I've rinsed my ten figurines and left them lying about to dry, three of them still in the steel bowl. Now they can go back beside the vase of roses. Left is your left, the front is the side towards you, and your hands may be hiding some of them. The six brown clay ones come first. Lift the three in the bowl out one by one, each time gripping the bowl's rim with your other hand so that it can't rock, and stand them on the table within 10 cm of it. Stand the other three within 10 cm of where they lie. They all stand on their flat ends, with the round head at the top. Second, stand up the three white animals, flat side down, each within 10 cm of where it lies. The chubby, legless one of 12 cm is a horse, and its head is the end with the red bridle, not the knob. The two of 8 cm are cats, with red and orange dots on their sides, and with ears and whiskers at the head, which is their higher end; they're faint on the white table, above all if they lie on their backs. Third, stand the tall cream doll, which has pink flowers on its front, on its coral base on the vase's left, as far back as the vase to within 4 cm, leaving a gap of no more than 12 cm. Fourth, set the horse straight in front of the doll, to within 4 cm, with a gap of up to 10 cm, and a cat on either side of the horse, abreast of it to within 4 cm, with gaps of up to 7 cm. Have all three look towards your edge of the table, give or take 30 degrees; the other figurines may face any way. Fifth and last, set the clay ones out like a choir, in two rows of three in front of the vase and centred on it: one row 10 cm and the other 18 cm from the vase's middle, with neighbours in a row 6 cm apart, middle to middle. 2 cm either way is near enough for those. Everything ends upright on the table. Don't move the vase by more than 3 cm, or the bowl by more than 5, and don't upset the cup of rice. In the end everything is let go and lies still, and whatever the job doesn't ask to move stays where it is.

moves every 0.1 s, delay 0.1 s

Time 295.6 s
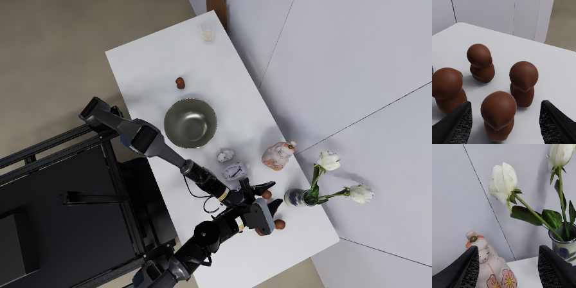C576 R540661254582531548539531413048 L531719233575535444440501420054

L501497502
hold
hold
hold
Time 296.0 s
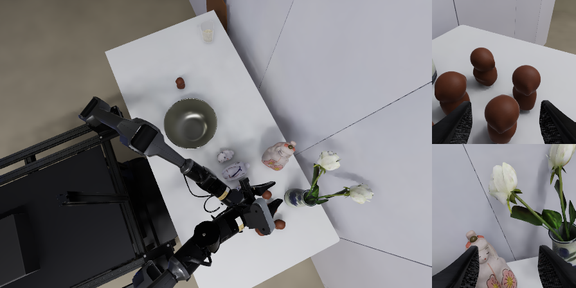C576 R540661254582531548539531413048 L531718234575534444440501420054

hold
L498494512500497502506
L496488524500496503506
L494483534500494504500
L494480539500494504500
L492480539500494504500
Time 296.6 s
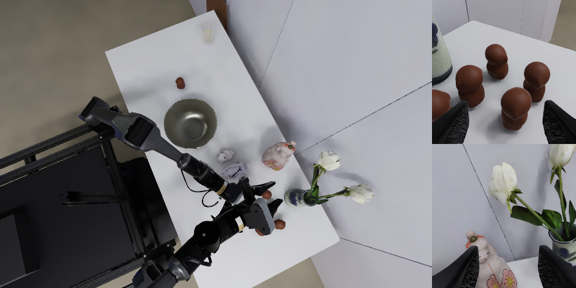C576 R540661254582531548539531413048 L529714242576537447444499417059

L490482538500494504500
L487484538499494504500
L486486538499494505500
L485487538499494505500
